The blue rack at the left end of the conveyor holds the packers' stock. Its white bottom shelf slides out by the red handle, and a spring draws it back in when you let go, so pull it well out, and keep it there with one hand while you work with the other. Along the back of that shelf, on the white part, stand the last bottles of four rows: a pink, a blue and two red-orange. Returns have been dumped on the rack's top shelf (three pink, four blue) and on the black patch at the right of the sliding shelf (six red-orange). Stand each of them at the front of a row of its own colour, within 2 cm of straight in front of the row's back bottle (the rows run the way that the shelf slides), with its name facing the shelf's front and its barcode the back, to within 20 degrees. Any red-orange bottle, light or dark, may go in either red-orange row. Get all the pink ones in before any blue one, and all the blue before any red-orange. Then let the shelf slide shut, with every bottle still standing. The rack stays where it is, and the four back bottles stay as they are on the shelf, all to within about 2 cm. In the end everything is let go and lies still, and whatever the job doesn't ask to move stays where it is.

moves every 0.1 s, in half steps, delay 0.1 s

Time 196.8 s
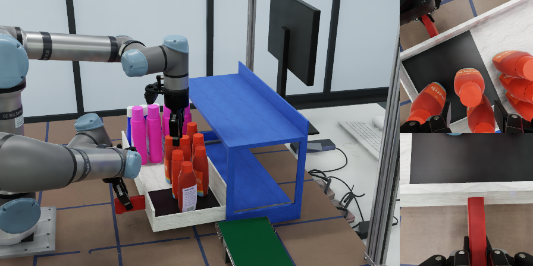C527 R441742605531595508528499404017 L480696624500600500513500599055

R499492502 L500578500
R499492502 L500574500
R499492502 L500550500500500500460
R499492502 L500530500500500500460
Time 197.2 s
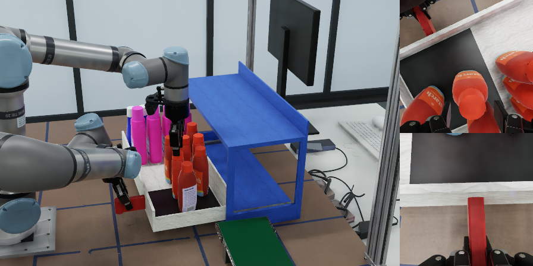C527 R441742605531595508528499404017 L480704624500600500513500599055

R499492502 L500516500500500500460
R499492502 L500508500
R499492502 L500504500500500500460
R499492502 L498504499499500502465
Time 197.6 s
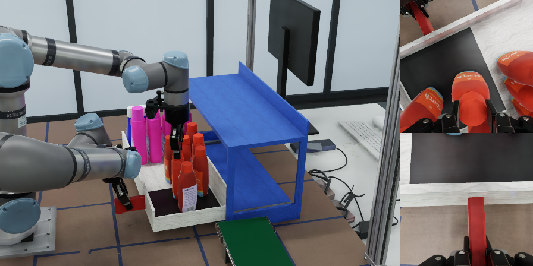C527 R441742605531595508528499404017 L480707624500600500513500599035

R499492502 L498502499499500502465
R499492502 L498502499499500502465
R499492502
R499492502
R499492502 L498488499
R499492502 L497474501
R499492502 L479466507500492500490
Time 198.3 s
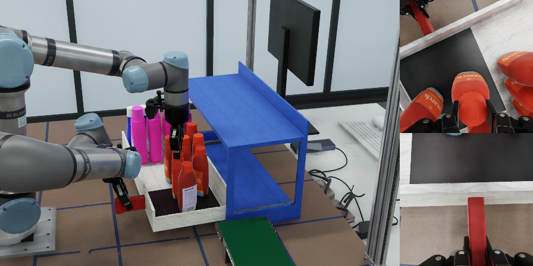C527 R441742605531595508528499404017 L479707624500600500513500599035

R499492502 L463458515500488500490
R499492502 L428454533500474500490
R499492502 L398454547500462500490
R499492502 L389452570500454500490
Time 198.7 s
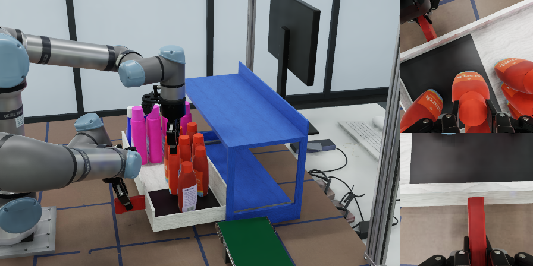C527 R441742605531595508528499404017 L475702626500600500508500600035

R499492502 L391450588500448500490
R499492502 L410454591500454500490
R499492502 L429460588500458500490
R499492502 L450486569500470500490
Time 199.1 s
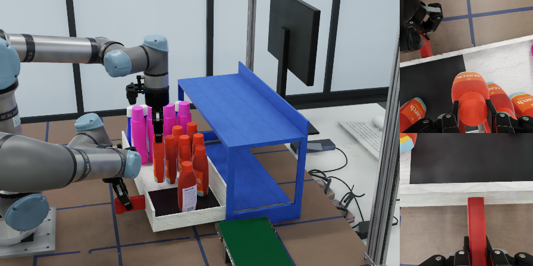C527 R441742605531595508528499404017 L463697635500600500488500599035

R499492502 L468510551500478500490
R499492502 L481514533500486500490
R499492502 L490516520500492500490
R499492502 L495510511
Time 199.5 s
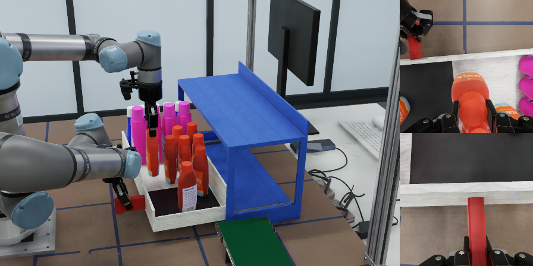C527 R441742605531595508528499404017 L458696642500600500478500598035

R499492502 L497506505
R499492502 L498504504
R499492502
R499492502
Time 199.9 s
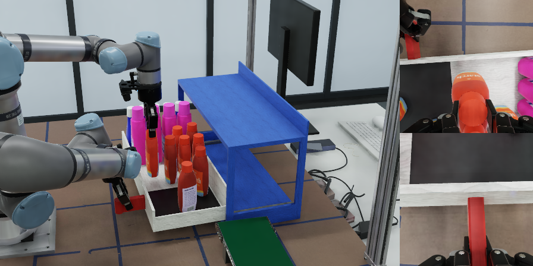C527 R441742605531595508528499404017 L458697643500600500477500597035

R499492502
R499492502
R499492502
R499492502
R499492502 L511512501
R499492502 L520526505
R499492502 L522542505
R499492502 L521552504
R499492502 L514550503
R499492502 L508544502
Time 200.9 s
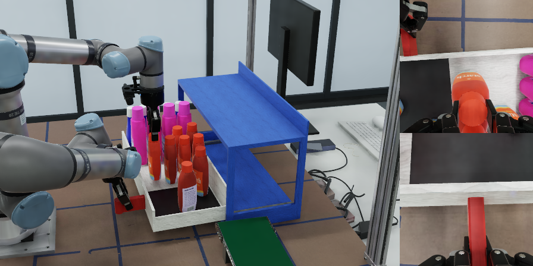C527 R441742605531595508528499404017 L460701644500600500477500597035

R499492502 L504532500500500500514
R499492502 L503522499500500500512
R499492502 L501514498500500500512
R499492502 L501508498500500500512
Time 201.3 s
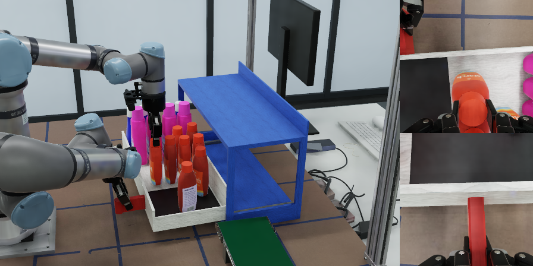C527 R441742605531595508528499404017 L460706644500600500477500597035

R499492502 L501504498500500500512
R499492502
R499492502
R499492502
R499492502
R499492502
R499492502 L502474496500504500500
R499492502 L503448495500506500500
R499492502 L513432478500522500500
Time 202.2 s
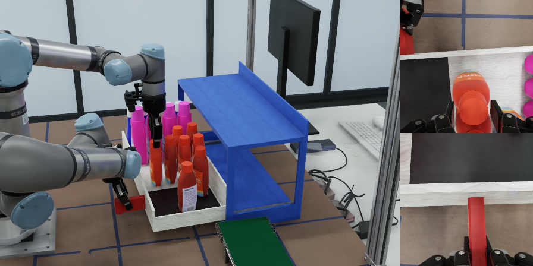C527 R441742605531595508528499404017 L461706643499600500477500597047

R499492502 L523422462501536498500
R499492502 L543436432501566498507
R499492502 L561450405499590497507
R499492502 L579460378499618497507
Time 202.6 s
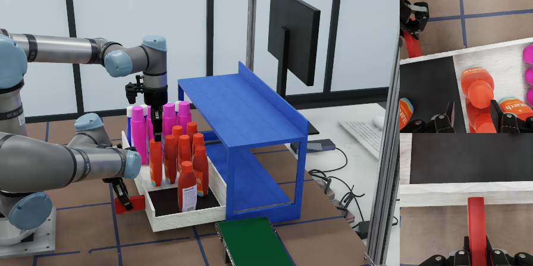C527 R441742605531595508528499404017 L463698639500600500491500600047

R499492502 L591466358498638499507
R499492502 L600468346500652500500
R499492502 L603468339500658500500
R499492502 L597468352500646500500
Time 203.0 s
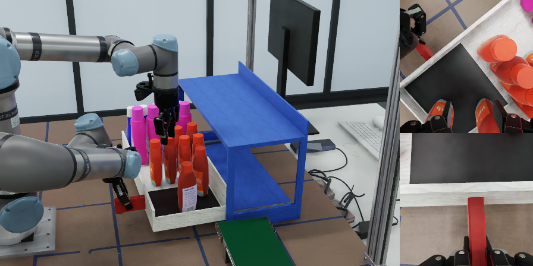C527 R441742605531595508528499404017 L474694623500600500543500590054

R499492502 L588468365500632500500
R499492502 L568484395500602500500
R499492502 L553502421500576500500
R499492502 L534508450500550500500
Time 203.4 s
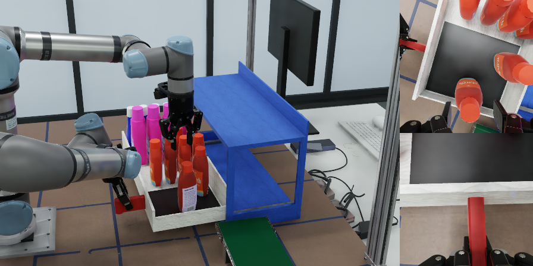C527 R441742605531595508528499404017 L484691607500600500584500554054

R499492502 L520508470500530500500
R499492502 L513504484500516500500
R499492502 L506500492500508500500
R499492502 L504498497
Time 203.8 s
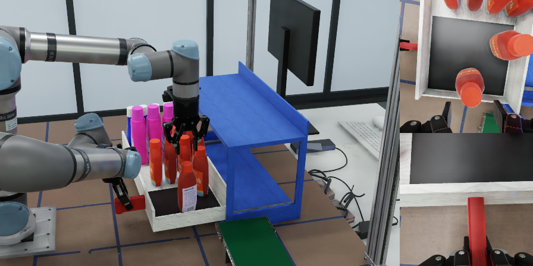C527 R441742605531595508528499404017 L487692602499600500592501539054

R499492502
R499492502
R499492502
R499492502
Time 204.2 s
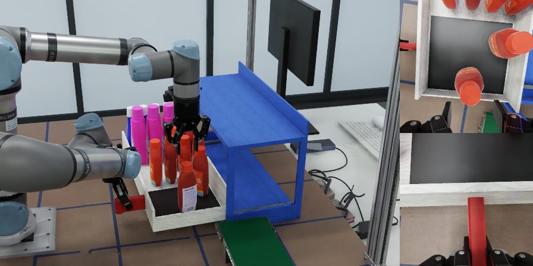C527 R441742605531595508528499404017 L488692602500600500592500538054

R501492503
R499492502
R499492502 L500522500
R499492502 L500542500
R499492502 L500564500
R499492502 L500582500
R499492502 L500580500
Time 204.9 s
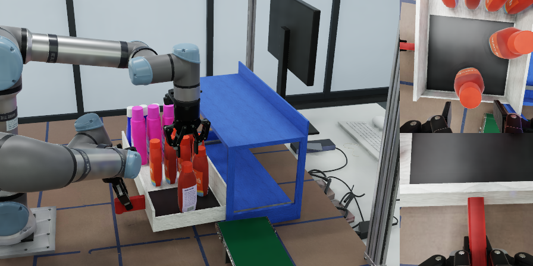C527 R441742605531595508528499404017 L488696602500600500592500538054

R499492502 L500574500
R499492502 L498550499500500500460
R499492502 L498530499500500500460
R499492502 L498514499500500500460
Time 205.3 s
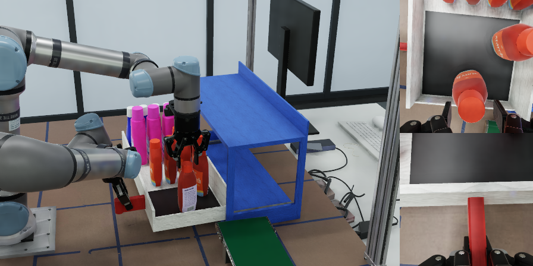C527 R441742605531595508528499404017 L488704602500600500592500538054

R499492502 L500506500
R499492502 L500504500500500500460
R501492503 L500502500500500500468
R499492502 L500502500500500500468
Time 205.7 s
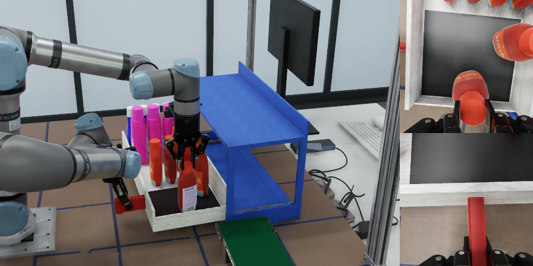C527 R441742605531595508528499404017 L488705602500600500592500538032

R499492502 L500502500500500500468
R499492502
R499492502
R499492502 L499490502
R499492502 L496476503500498500490
R499492502 L487448516500492500490
R501492503 L480420530501484498490
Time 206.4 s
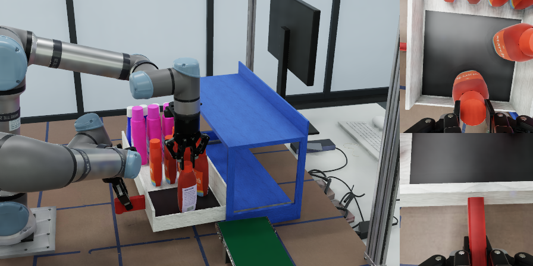C527 R441742605531595508528499404017 L487704602499600500592501538032

R499492502 L463386555501472498490
R499492502 L451360576501460498490
R500492500 L435342597500450500490
R499492502 L428330612500444500490
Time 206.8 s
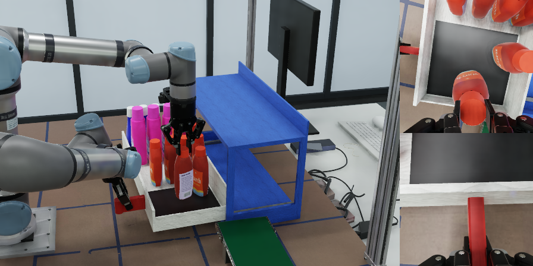C527 R441742605531595508528499404017 L484692608500600500588500547032

R501492503 L423330627500438500490
R501492503 L420332637500432500490
R501492503 L421352648501428498490
R502492501 L423368658501424498490
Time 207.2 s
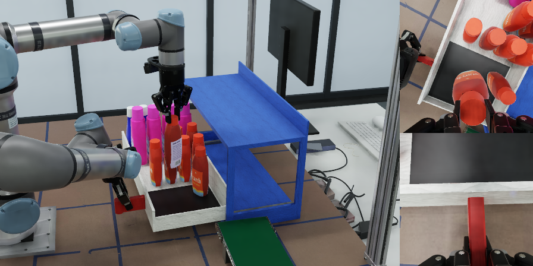C527 R441742605531595508528499404017 L475673623499600500574501568032

R502492501 L430408666501422498490
R502492501 L437440670500420500490
R501492503 L451494661500420500490
R501492503 L460538650500420500490
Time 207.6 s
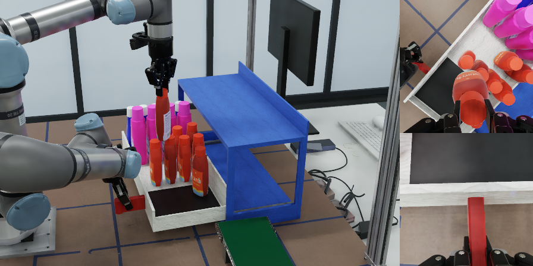C527 R441742605531595508528499404017 L467660642500600500548500587032

R501492503 L473596630500420500490
R501492503 L482642612500420500490
R501492503 L489672584500428500490
R502492501 L493688563500436500490
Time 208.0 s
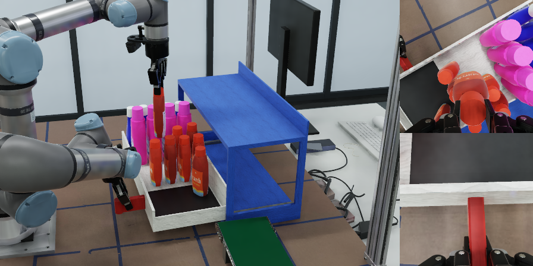C527 R441742605531595508528499404017 L463669658500600500517500599032

R502492501 L495670540500452500490
R501492503 L496648525500466500490
R501492503 L498602513500478500490
R501492503 L499566506500488500490
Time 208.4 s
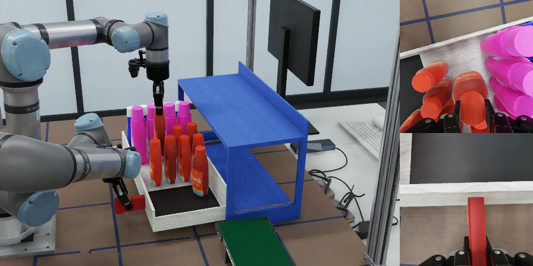C527 R441742605531595508528499404017 L463689664500600500495500600032

R501492503 L499536502500494500490
R501492503 L499518502
R502492501 L499510502
R502492501 L499506502
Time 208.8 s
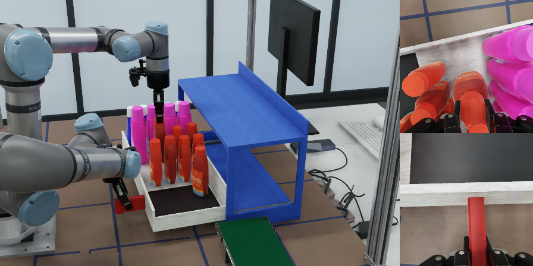C527 R441742605531595508528499404017 L463695665500600500492500600032

R502492501
R501492503
R501492503
R501492503
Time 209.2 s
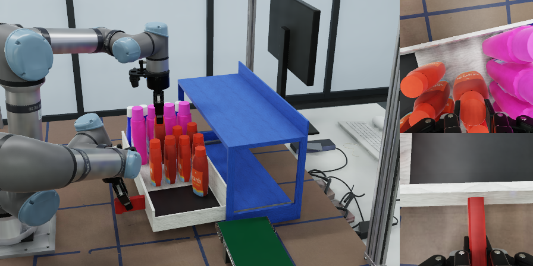C527 R441742605531595508528499404017 L463696665500600500491500600032

R501492503
R501492503 L511512501
R501492503 L519526503
R502492501 L521542504
R502492501 L519552503
R502492501 L513550502
R501492503 L508546502
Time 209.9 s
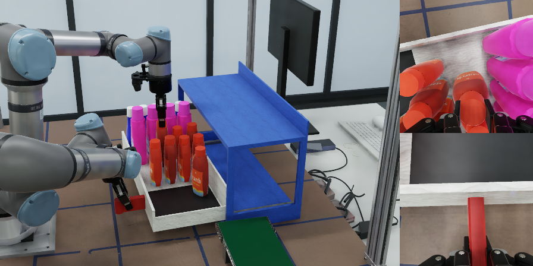C527 R441742605531595508528499404017 L465700666500600500491500600032

R501492503 L504534500500502500515
R501492503 L503524499500502500515
R501492503 L503514499500502500515
R501492503 L501508498500502500515
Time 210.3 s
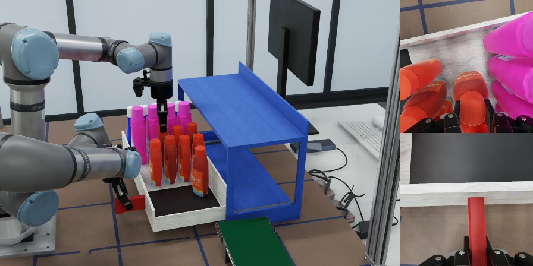C527 R441742605531595508528499404017 L465704666500600500491500600032

R501492503 L501504498500502500514
R502492501
R502492501
R502492501
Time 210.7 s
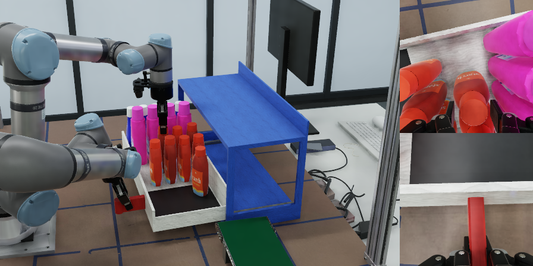C527 R441742605531595508528499404017 L465705666500600500492500600046

R501492503
R501492503
R501492503
R501492503 L501476498500502500500
R501492503 L502454496501504503500
R501492503 L509436482500522504500
R502492501 L517424471501538507500
R502492501 L529436447504568511508
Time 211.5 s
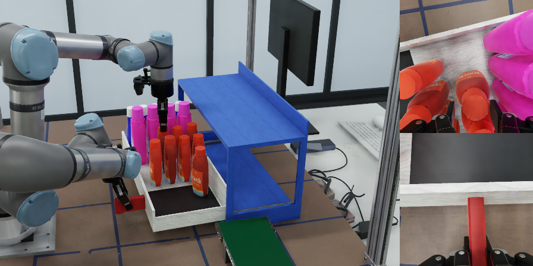C527 R441742605531595508528499404017 L466701665499600499496500600046

R501492503 L539450430504592515508
R501492503 L548464417506614519508
R501492503 L554476411509630522508
R501492503 L557484408513640522500
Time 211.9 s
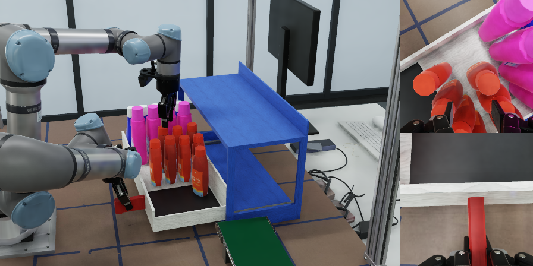C527 R441742605531595508528499404017 L470695657494600502530500595052

R501492503 L561486410516644521500
R501492503 L563486411520646519500
R502492501 L564484413523646516500
R502492501 L564486413527646513500
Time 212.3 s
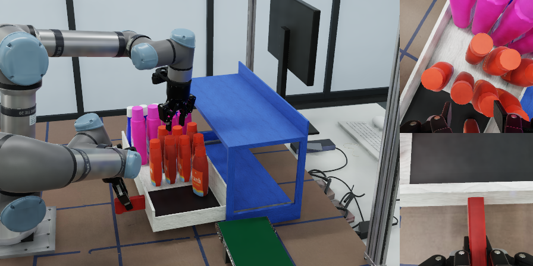C527 R441742605531595508528499404017 L477693646490599514578500562054

R502492501 L564484413529646510500
R501492503 L565480412531646505500
R501492503 L566478412531646500500
R501492503 L562480417529638496500
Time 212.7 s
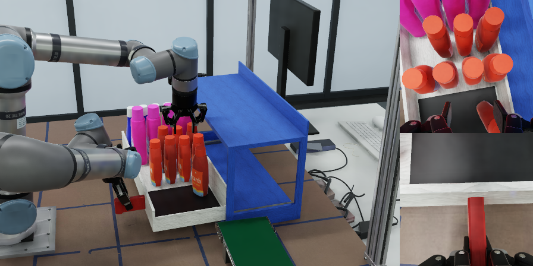C527 R441742605531595508528499404017 L485692636499596528600500506054

R501492503 L558482424526628493500
R502492501 L549494442521602493500
R501492503 L541508458517578493500
R501492503 L529510474512550495500
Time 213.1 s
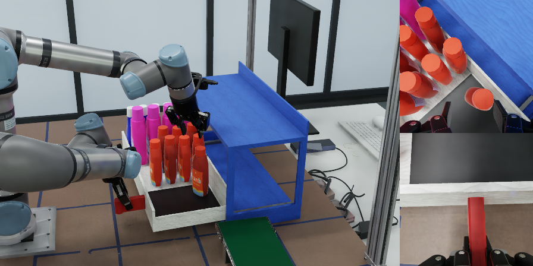C527 R441742605531595508528499404017 L492690627518592534589500454054

R501492503 L516508486506530496500
R502492501 L508504493504516497500
R502492501 L504500496501508498500
R502492501
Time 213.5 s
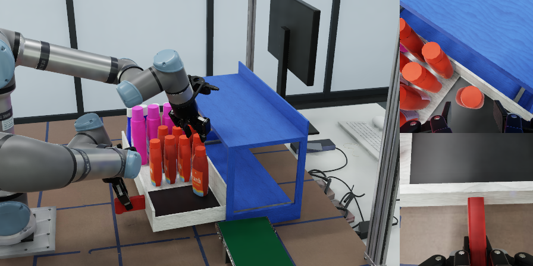C527 R441742605531595508528499404017 L495692625525591534580500440054

R501492503
R501492503
R501492503
R501492503
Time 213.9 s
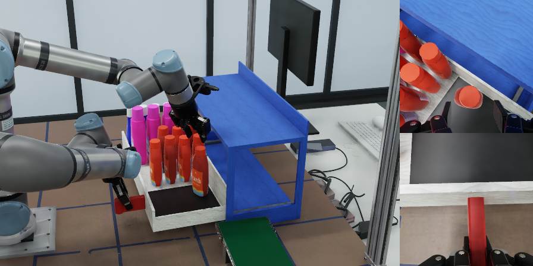C527 R441742605531595508528499404017 L495692624526591533579500439054

R502492501
R502492501
R502492501
R501492503 L504520506
R501492503 L508538511
R501492503 L512560517
R501492503 L514578521
R501492503 L515578519
R502492501 L513572518
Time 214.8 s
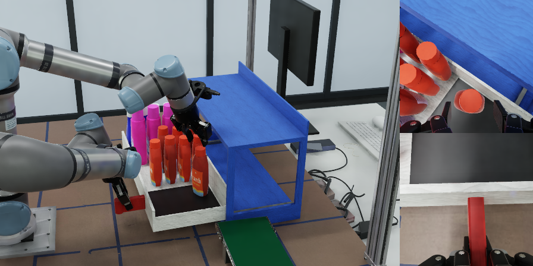C527 R441742605531595508528499404017 L496697626526591534580500439054

R501492503 L510550512500500500460
R502492501 L505528507500500500460
R501492503 L503514504500500500460
R501492503 L502508501
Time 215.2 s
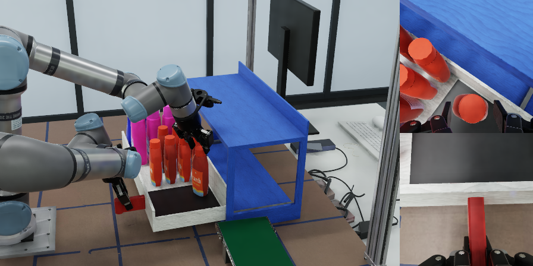C527 R441742605531595508528499404017 L498703628526591534580500439049

R501492503 L500504500499500502460
R501492503 L500504500499500502468
R502492501 L500504500499500502469
R502492501 L500504500499500502469
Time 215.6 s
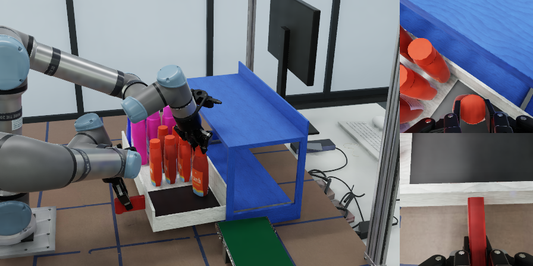C527 R441742605531595508528499404017 L498704628526590534580500440032

R502492501 L500504500
R501492503 L501504498
R501492503 L499504497
R501492503 L499494497
R501492503 L496482498
R502492501 L474466494500502500490
R502492501 L454448488
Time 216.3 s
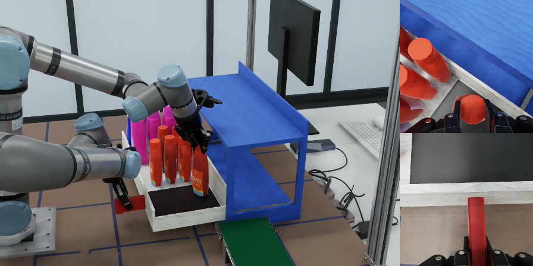C527 R441742605531595508528499404017 L498704628525591533580500440031

R502492501 L406432482501506498490
R501492503 L363428474500510500490
R501492503 L324424476500512500490
R501492503 L298422479500514500490
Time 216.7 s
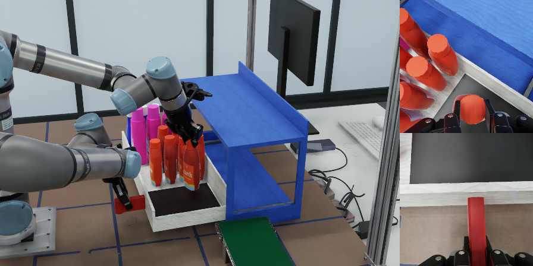C527 R441742605531595508528499404017 L488696626526591533579500438031

R502492501 L292428505500516500490
R502492501 L292432530500516500490
R502492501 L315442575502520501490
R502492501 L336452612502522501490
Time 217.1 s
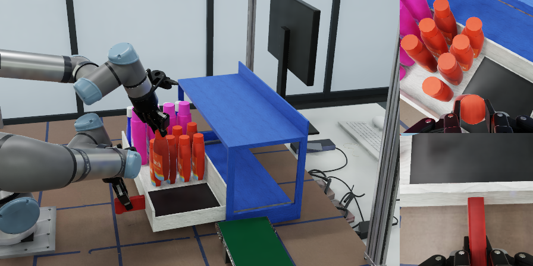C527 R441742605531595508528499404017 L464687627528591531575500433031

R501492503 L383472645502526501490
R501492503 L422488664500526500490
R501492503 L471520665500526500490
R502492501 L507546660500526500490
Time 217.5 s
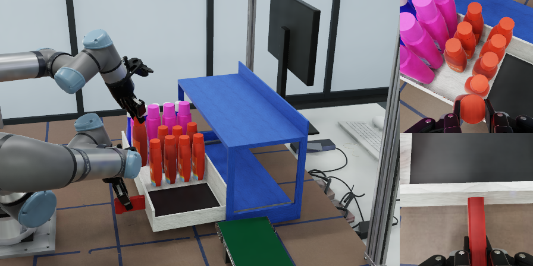C527 R441742605531595508528499404017 L448683642531591528568500426031

R502492501 L523564628501520498490
R502492501 L529578598501516498490
R502492501 L523562561501510498490
R501492503 L514546534
